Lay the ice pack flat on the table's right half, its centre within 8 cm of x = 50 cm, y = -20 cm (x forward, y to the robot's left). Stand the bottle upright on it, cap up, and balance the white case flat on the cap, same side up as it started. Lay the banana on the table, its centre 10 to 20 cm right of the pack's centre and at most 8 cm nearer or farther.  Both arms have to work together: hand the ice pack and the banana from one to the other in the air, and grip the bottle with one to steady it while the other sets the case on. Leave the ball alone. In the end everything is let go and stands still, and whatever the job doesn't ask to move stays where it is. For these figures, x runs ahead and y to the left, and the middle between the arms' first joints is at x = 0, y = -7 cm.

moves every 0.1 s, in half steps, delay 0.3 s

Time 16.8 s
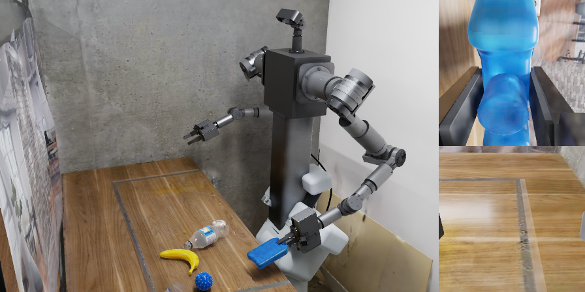C520 R457699810413538470468499595080e596673868 L554722602415526454477403488024e679667674

hold
hold
L487498506503502503490e499504491
L453498523510506508490e486520480
L407494549517512517490e466540466
L364482573523518525490e445558452
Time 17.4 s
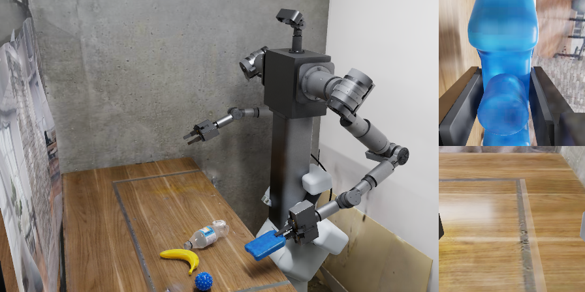C520 R457699810413538470468499595080e596673868 L553720604414526455477403487024e680666673

L333470598528524528490e424568440
L313450623532532529490e406572426
L308432648531538531490e388570418
L317416664526544527490e371562411
L336412678526548522490e360550405
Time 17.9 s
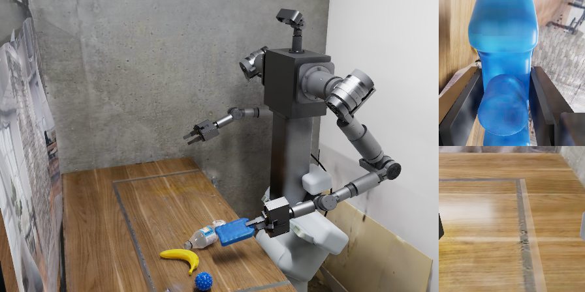C520 R457699810413538470468499595080e596673868 L522717623405517474492406468024e667678661

L363406684518550520490e353534409
L392416682514550514490e350518410
L423432668505548510490e355500414
L447454647498544506490e367486421
L467468624496538500490e377476429
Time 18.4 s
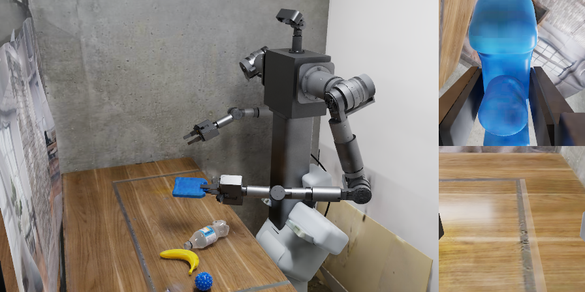C520 R457699810413538470468499595080e596673868 L481697669402499518491415448024e634691638

L483484596492532499490e397470438
L491496571492526499490e417470448
L494502545492518499490e439474462
L499502525494510500490e466484477
L498498506e486492491
